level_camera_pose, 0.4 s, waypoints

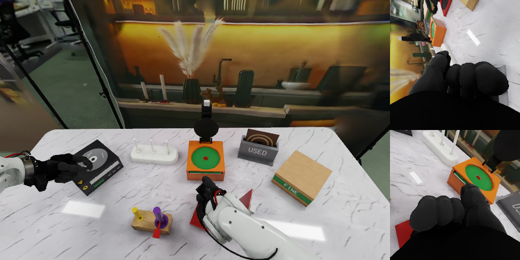R 33 609 355, 5 0 100, 26 -97 -1, 0, tips 13 -142 183, 12 -160 185, 10 -130 121, 20 -128 110, 29 -125 98. L -387 531 364, 100 3 1, -3 86 51, 0, tips -23 155 175, -29 170 178, -16 137 116, -2 136 108, 9 134 100. Camera 702, -2 71 71, 100 2 0
R508652339505500600526403499000t500500500i500500500m500500500r500500500l500500500 L403633341600503501497586551000t500500500i500500500m500500500r500500500l500500500

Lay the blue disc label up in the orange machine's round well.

L391635357595528510470593523000t500501500i500501500
